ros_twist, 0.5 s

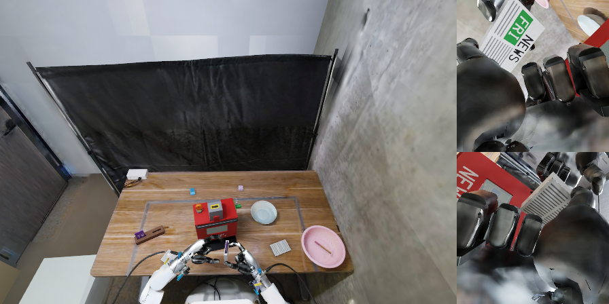R 302 -35 256, 16 96 24, -99 15 7, 64, tips -3 -121 247, -4 -201 248, 13 -140 144, 30 -147 140, 45 -146 122. L 313 7 287, -20 -97 -13, 98 -19 -5, 85, tips -51 111 240, -53 209 241, -17 145 148, 0 151 137, 18 158 128. Camera -85 -9 1340, 71 -4 -71, -5 -100 1

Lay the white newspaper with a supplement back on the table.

right_twist: {linear: {x: 0.000, y: 0.000, z: 0.000}, angular: {x: 0.00, y: 0.00, z: 0.00}}
right_gripper: {position: 0.021}
right_thumb: {thumb_x: 0.000, thumb_y: 0.000, thumb_z: 0.000}
right_index: {index_x: 0.000, index_y: 0.000, index_z: 0.000}
right_middle: {middle_x: 0.000, middle_y: 0.000, middle_z: 0.000}
right_ring: {ring_x: 0.000, ring_y: 0.000, ring_z: 0.000}
right_little: {little_x: 0.000, little_y: 0.000, little_z: 0.000}
left_twist: {linear: {x: -0.005, y: -0.030, z: -0.005}, angular: {x: -0.01, y: 0.01, z: 0.00}}
left_gripper: {position: 0.087}
left_thumb: {thumb_x: 0.000, thumb_y: 0.000, thumb_z: 0.000}
left_index: {index_x: 0.000, index_y: 0.000, index_z: 0.000}
left_middle: {middle_x: 0.000, middle_y: 0.000, middle_z: 0.000}
left_ring: {ring_x: 0.000, ring_y: 0.000, ring_z: 0.000}
left_little: {little_x: 0.000, little_y: 0.000, little_z: 0.000}
